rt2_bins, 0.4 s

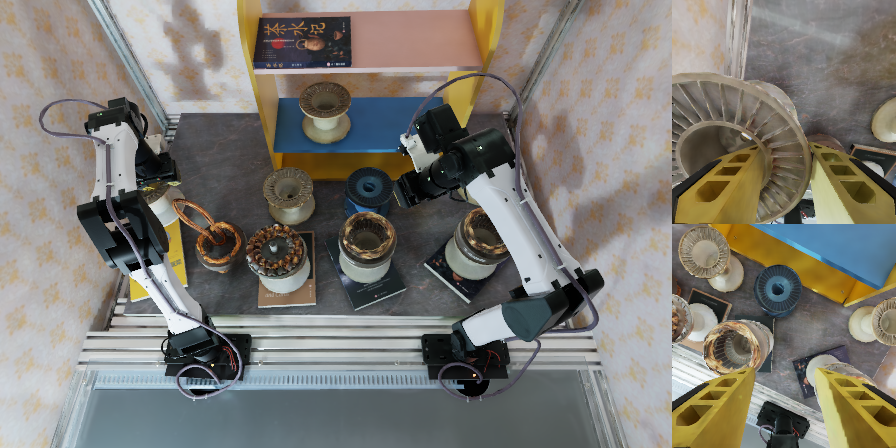R 272 -174 282, 35 16 -92, 43 -90 0, 56. L 371 430 170, 13 2 -99, 27 -96 2, 37. Camera -177 -13 949, 48 1 -87, 0 -100 -1

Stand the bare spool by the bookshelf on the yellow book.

0 128 128 128 128 128 128 101 91 132 124 128 128 146 255
